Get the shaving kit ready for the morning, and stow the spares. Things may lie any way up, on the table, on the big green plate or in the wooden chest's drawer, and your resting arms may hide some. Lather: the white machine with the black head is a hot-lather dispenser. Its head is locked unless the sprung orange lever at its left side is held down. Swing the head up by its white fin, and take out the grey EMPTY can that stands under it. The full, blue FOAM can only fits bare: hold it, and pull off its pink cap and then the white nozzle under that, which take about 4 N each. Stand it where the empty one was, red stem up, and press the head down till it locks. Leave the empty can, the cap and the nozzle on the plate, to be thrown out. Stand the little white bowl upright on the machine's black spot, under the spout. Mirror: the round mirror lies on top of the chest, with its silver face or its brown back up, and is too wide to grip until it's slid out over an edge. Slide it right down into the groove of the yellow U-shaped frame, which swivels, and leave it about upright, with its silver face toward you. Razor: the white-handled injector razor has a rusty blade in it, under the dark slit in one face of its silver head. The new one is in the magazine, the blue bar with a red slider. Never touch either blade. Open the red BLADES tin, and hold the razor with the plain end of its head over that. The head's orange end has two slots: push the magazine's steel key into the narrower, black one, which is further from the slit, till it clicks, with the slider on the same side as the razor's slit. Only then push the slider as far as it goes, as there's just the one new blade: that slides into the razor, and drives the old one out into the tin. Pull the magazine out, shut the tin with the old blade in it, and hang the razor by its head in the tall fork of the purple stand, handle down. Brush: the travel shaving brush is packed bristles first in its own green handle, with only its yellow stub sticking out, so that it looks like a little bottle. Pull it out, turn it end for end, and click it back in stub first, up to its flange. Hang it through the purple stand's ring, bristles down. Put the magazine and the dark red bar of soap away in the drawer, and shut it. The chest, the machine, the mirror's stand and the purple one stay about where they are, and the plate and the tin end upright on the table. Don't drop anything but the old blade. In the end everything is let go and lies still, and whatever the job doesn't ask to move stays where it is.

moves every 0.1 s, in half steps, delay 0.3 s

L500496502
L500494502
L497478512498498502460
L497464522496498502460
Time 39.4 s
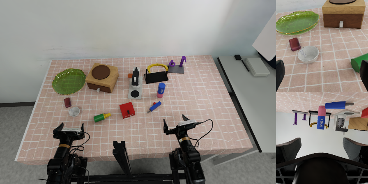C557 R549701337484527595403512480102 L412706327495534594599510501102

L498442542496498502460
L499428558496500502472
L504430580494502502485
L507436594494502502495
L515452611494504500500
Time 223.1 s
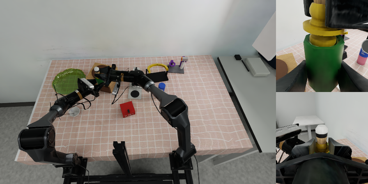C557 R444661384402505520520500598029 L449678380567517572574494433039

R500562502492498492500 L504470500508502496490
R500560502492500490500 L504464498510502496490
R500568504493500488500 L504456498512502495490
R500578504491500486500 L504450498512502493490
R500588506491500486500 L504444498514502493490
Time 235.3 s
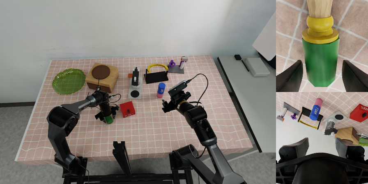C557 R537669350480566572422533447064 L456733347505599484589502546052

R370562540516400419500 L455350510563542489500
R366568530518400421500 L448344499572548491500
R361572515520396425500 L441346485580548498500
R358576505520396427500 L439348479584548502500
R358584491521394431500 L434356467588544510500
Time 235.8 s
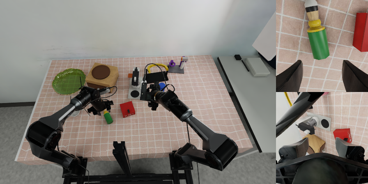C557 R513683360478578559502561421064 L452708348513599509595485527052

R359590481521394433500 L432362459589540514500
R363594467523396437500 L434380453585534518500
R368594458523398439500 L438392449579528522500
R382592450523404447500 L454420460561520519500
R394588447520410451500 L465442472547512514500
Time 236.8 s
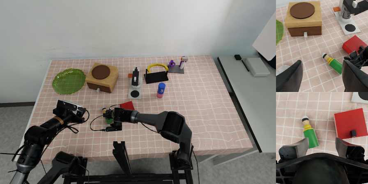C557 R465720348477586545596514523064 L431667332524559577595502469052

R479518487506480492500 L498486504508498498500
R486508493504490496500 L496486504506498498500
R490504498502494498500 L496486504506496498500
R492502500 L498488504506498498500
R494502500 L498488504506498498500
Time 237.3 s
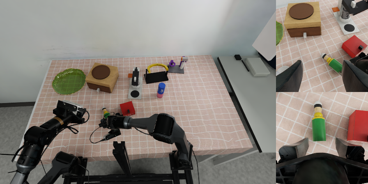C557 R459727343477587544590501544064 L432667332525559577595502468052

R496504498 L496488504506498498500
R496504498 L496488504506498498500
R496504498 L498486504506498498500
R496504498 L498488504506498498500
R496504498 L498488504506498496500
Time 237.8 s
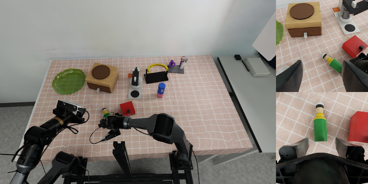C557 R458727343476586544589501546064 L432667332524559577595502468052

R496504498 L498488504506498498500
L498488504506498498500
L498486504506498498500
L498486504506498498500
L498488504506498498500
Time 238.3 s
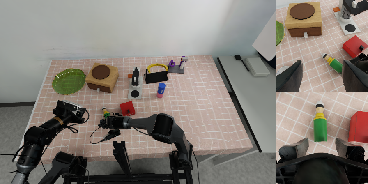C557 R458727343477587544589501546064 L432667332524559577595502468052

L498486504506498498500
L498486504506498498500
L498486504506498498500
L496486504506498498500
L496486504506498498500
L498488504506498498500
L500488502506498498500
L500488502506498498500
L498488504506498498500
L496488504506498498500
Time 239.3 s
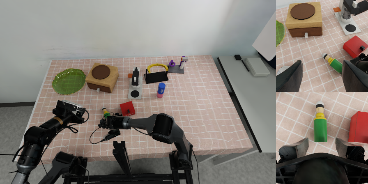C557 R458727343477586544589500546064 L432667332524559577595502469052

L498490502
L500490502
L500490502
L500492502
L500492502
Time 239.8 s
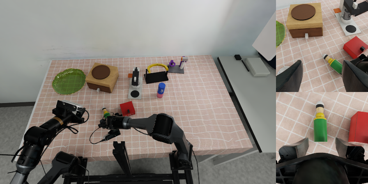C557 R458727343477586544589500546064 L431666332524558578595503469052

L500492502
R500504504 L514498511496498490500
R498510506502498500500 L527504519491496480500
R491524512504496498500 L564520549470488449500
R487538515506494498500 L596534577452480422500
R487542517504496498500 L605544607437462397500
R487538519 L598544629429446384500
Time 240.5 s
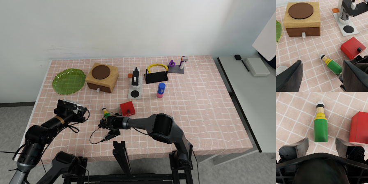C557 R458728344476586545588500547064 L434668333527560575595495470052

R491528518 L567548645429430386500
R495520518 L541552654431420391500
R499510514 L515538613454438426500
R501504512 L501516570476460455500
R502500510 L492472490515506511500
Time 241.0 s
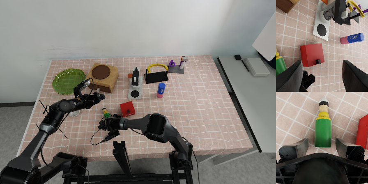C557 R455736346476586546586497550064 L452680356551565556570431517052

R502500508 L489442427544542552500
R504500506500502500462 L468428382566562587500
R504500506500502500462 L445432361573568608500
R504500506500502500476 L412442370574556616500
R504498506500502500487 L387446384574544616500
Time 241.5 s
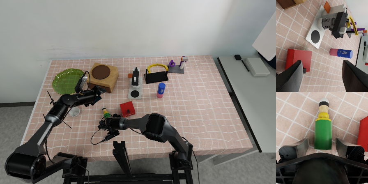C557 R455737347476586546586498550057 L452679360551562560562425525052

R504494506500502500487 L394458419558526593500
R504488506500502500488 L413470444543514570500
R504466508 L447484471522506539500
R506444510500506502490 L475494489511502519500
R513420525500516508490 L490500496504502508500
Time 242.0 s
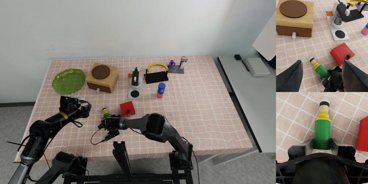C557 R455737347476586546586498550040 L436666335530558576595488472052

R518402541497528514490 L494500498
R533382564495546524490 L496498500
R546368580492560532490
R566350593490576542490
R577338598488584549490
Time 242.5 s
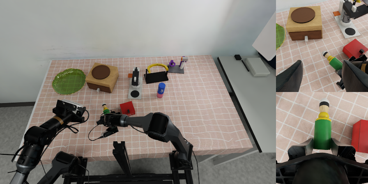C557 R455727350476585547590502543040 L432665333524557579595503469052

R585348606485592557490
R587362614485598563490
R586394626487602567490
R586418636489604570490
R587434638491602572490
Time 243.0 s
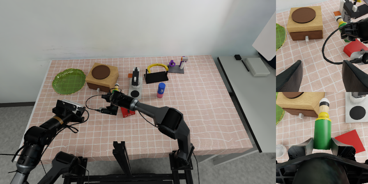C557 R467700370479581554595531491040 L431665333524557579595503469052

R589446638493600572490
R602452635494598574490
R612450634496598578490
R628442632502598582490
R640436633506598584490
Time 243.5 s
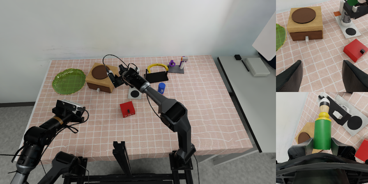C557 R483685398484575564543563435040 L431665333524556579595503469052

R652434625512598587490
R660432618514596587490
R665448610518590585490
R665460604522584581490
R659494602524576575490
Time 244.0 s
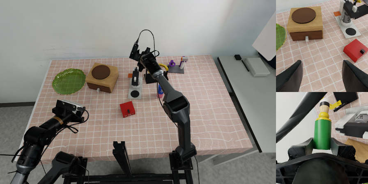C557 R510676426495568573457565437040 L431665333524556579595503469052

R649520601527570569490
R634536591525558561490
R622538580526550551490
R611530565526542545490
R605522555526538541490
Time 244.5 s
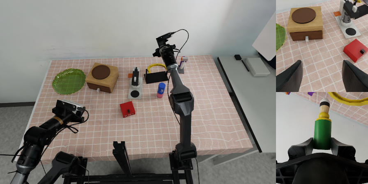C557 R543677448508560580407533485040 L431665333524556579595503469052

R584508542524528533490
R569498531521522525490
R539484518515512513490
R518474509512506507490
R506468504510502502490
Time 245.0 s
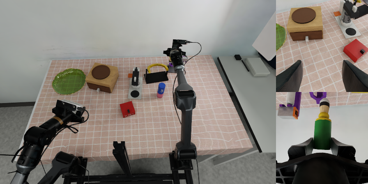C557 R565689460516555582401506516040 L431665333524556579595503469052

R504466504510500500490
R504468504510500500490
R504468504510500500490
R504470504508500500490
R504470502508500500490
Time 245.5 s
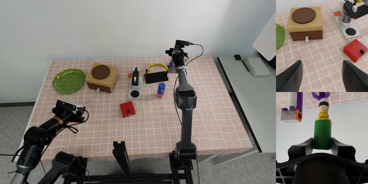C557 R568690461518553583402501520040 L431665333524556579595503469052

R504472502508500500490
R504474502508500500490
R504474500506500500490
R504474500506500500490
R504474500506500500490
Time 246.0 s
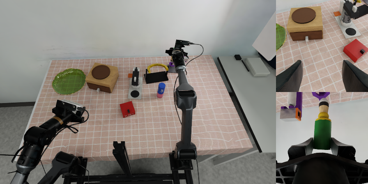C557 R568690461518552583402501520040 L431665333524556579595503469052

R504474500506500500490
R504474500506500500490
R504474500506500500490
R504474500506500500490
R504476500506500500490
R504478500506500500490
R504480500
R502482500
R502482500
R504484500
R504484498
R504486498
R504486498
R504488498 L508498504498502498500
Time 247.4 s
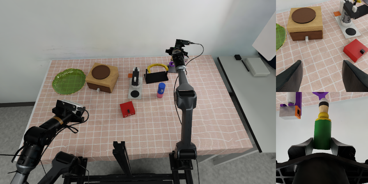C557 R568689462518551584402501520040 L431665333524556579595503469052

R502490498 L517496511498504496500
R504496498502500498490 L548490532495510488500
R504502498 L577484554491518482500
R504508498500498496490 L606478581491522474500
R504510498500498494490 L623476598491524470500
R504510498500498494490 L627482614492520466500
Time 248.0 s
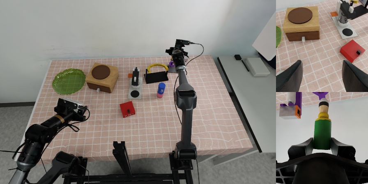C557 R568689462518551584402502520040 L435665335528557577594498467052

R506510496500498492490 L622488622492514464500
R504504496 L614502630490508463500
R504498498 L606512633490502465500
R504492498 L594532637490496467500
R502490498 L583542638489490469500
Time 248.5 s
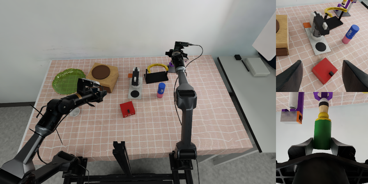C557 R568693461518552584402506518040 L458662356550555566586473457052

R502490498 L568556629491486474500
R502490498 L554562619491484480500
R502490498 L538552588493488486500
R502490498 L525540563496490492500
R502490498 L514520533500496496500
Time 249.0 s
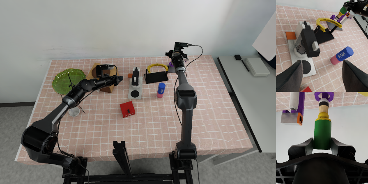C557 R568694461519552584402507518040 L475672384558550564580451466052

R502490498 L509506516
R502492498 L508500506
R502494500 L506500504
L506502502
L506502502
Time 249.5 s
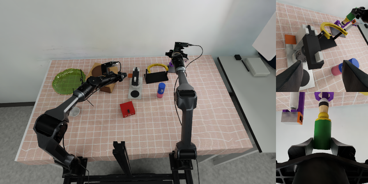C557 R568693461519551584402507518040 L479678393557549566579445472052

L506502502
L506502502
L506502502
L506502502
L506504502
L506502502
L506502502
L506504502
L506504502
L504502502
L506502502
L506504502
L506504502
L506504502
L506504502
L506504502
L506504502
L504502502
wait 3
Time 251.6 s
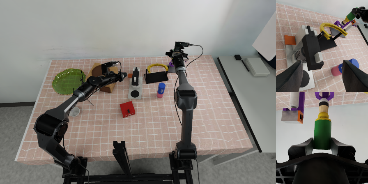C557 R569693461519551584402507518040 L479678394557549566579445472052

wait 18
R500502500
R500504500
R500508500
R500514500
R500522500
R500526502498502500490
R498526502
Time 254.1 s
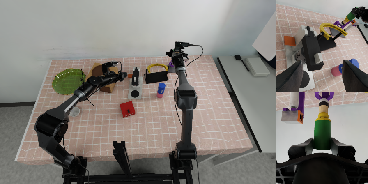C557 R569693461519551584402506518039 L480678394557549566579446471052

R498530504
R496536504
R494540504
R492540504496500498490
R492536504
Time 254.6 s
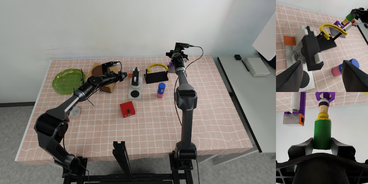C557 R570694461520550584402505520039 L480678394557549566579446471052

R492528502
R490524502
R488524501
R488524501
R488524501
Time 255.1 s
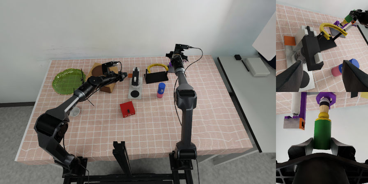C557 R570697461521550584403505522039 L480678394557549566579446471052

R490524502
R490524502
R490522502
R492520500
R494518500
R494516500
R494514502
R494512502
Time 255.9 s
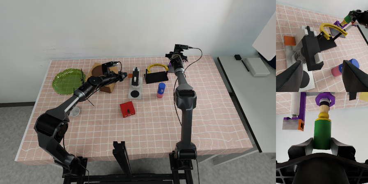C557 R570698461521551583402506521039 L480678394557549566579446471052

R494512502
R494512502
R494512502
R494512502
R494510502
R494508502
R496504500
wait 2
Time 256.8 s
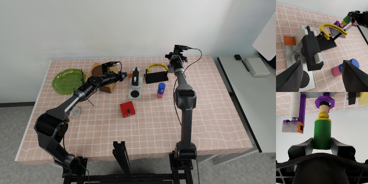C557 R569700461521552583402506521039 L480678394557549566579446471052

hold
hold
hold
hold
hold
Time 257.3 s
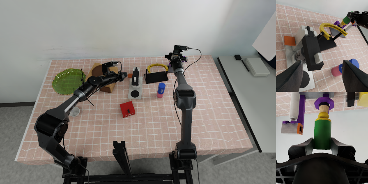C557 R569700461521552583402506521039 L480678394557549566579446471052

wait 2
R500500500
R500506500
R500510500
R500516502
R500518502
R500522502
R500530502
R500532500
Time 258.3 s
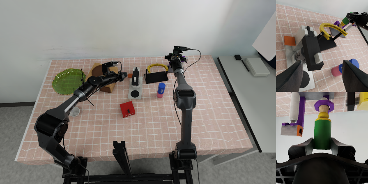C557 R569702461521551583402507520039 L480678394557549566579446471052

R500534500
R500532500
R500528502
R500524502
R500520500
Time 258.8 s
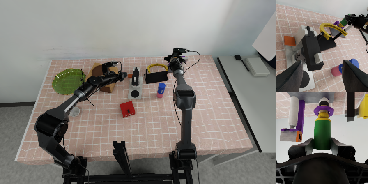C557 R569706461521551584402507520039 L480678394557549566579446471052

R500516500
R502512500
R502510500
R502510500
R502510500
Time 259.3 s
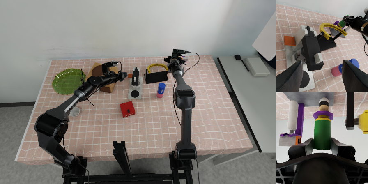C557 R568708461521551584402507520039 L480678394557549566579446471052

R502510500
R502510500
R502508500
R502504500
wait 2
L498506506496492496500
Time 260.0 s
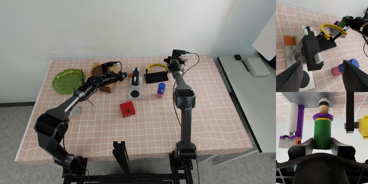C557 R568709461521551583402507520039 L480678394557549566579446471052

L497512514494486492500
R500502500 L486536533483462479460
L476558549476442467460
R502502500500502498518 L467584562468422452462
R500502500500500498518 L461602568465410446482
R500500500500500498512 L478602573469416444500
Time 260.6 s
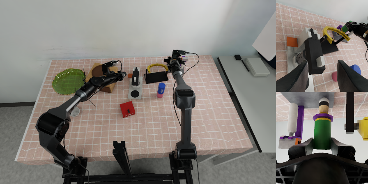C557 R568710461521551583402507520039 L479681397552548570578441482028

L498596574473426445500
R498500494 L522580573481440447500
R496498490 L539572570484452449500
R493490474 L539566556488460455500
R488478459 L536562546488466459500
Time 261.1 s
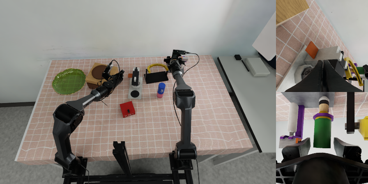C557 R569709462521551583402507521056 L475700413526551582550420534000

R480464449 L526552533492474468500
R475458445 L521542525493478476500
R461460446498500502478 L511528517495484484500
R448464449496502502478 L508516508496490490500
R429464442492502504489 L504506504498494492500
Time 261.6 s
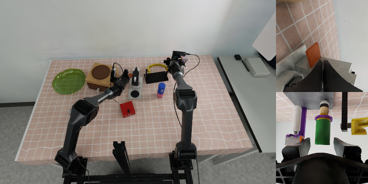C557 R567707455522551583403507521056 L482715423518551584516414549000

R415466432490504506500
R402466413486504507500
R395466399484504507500
R389474389480504509500
R387482384476502509500
